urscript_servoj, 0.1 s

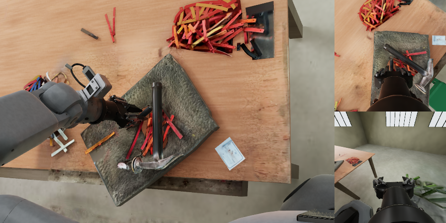R joints -131 50 110 122 50 -36 -55, 297 -458 254, 76 28 -59, 37 -93 2, 90. L joints 95 36 -1 -99 -72 3 25, 314 514 19, 9 -11 -99, -76 -65 0, 29. Camera 145 -39 874, 18 48 -86, 5 -88 -47
servoj([-2.2827, 0.8779, 1.9236, 2.1227, 0.8720, -0.6209, -0.9621]) # right
rq_move(0) # right
servoj([1.6504, 0.6341, -0.0212, -1.7205, -1.2527, 0.0593, 0.4341]) # left
rq_move(172) # left

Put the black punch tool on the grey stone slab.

servoj([1.6524, 0.6340, -0.0224, -1.7203, -1.2495, 0.0609, 0.4346]) # left
rq_move(181) # left
